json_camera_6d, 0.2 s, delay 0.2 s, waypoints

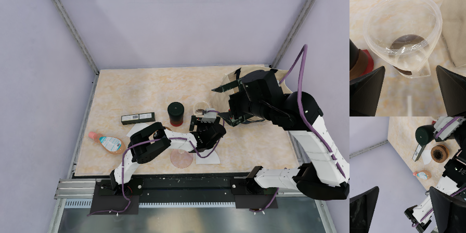R 153 -51 651, -32 -25 92, 29 89 34, 87. L 142 20 1001, 0 -69 72, 100 5 4, 86. Camera 942, -4 -51 -86
{"right": {"position": [0.153, -0.051, 0.651], "rotation": [0.903, -0.375, 0.211, 0.291, 0.893, 0.342], "gripper": 0.087}, "left": {"position": [0.142, 0.020, 1.001], "rotation": [0.065, -0.720, -0.691, 0.998, 0.050, 0.042], "gripper": 0.086}}

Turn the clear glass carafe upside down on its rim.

{"right": {"position": [0.153, -0.051, 0.651], "rotation": [0.903, -0.372, 0.216, 0.286, 0.894, 0.344], "gripper": 0.087}, "left": {"position": [0.127, 0.032, 0.948], "rotation": [0.009, -0.717, -0.697, 1.000, 0.002, 0.010], "gripper": 0.087}}
